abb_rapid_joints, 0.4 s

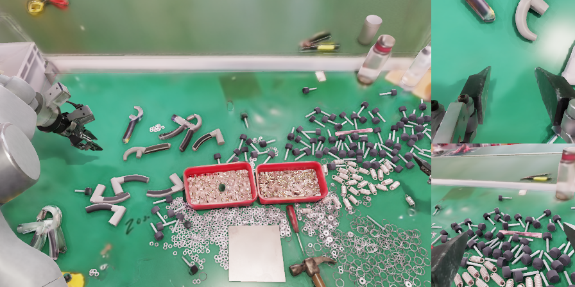R joints -66 51 68 98 24 -34 -53, 542 -451 217, 88 38 -28, 39 -92 0, 88. L joints 126 61 -22 -49 -109 -7 61, 613 455 102, 22 -31 -93, -82 -58 0, 43. Camera 103 80 904, 55 2 -84, 3 -100 0
T_ROB_R: MoveAbsJ [-65.6,51.2,68.1,98.0,23.5,-34.0,-52.8], vmax, fine, tool0;
T_ROB_R: g_MoveTo 88.2;
T_ROB_L: MoveAbsJ [125.5,61.4,-22.2,-49.3,-108.5,-7.2,61.0], vmax, fine, tool0;
T_ROB_L: g_MoveTo 42.8;

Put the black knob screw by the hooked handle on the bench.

T_ROB_L: MoveAbsJ [120.9,55.0,-17.0,-53.7,-95.3,-32.6,66.8], vmax, fine, tool0;
T_ROB_L: g_MoveTo 44.4;
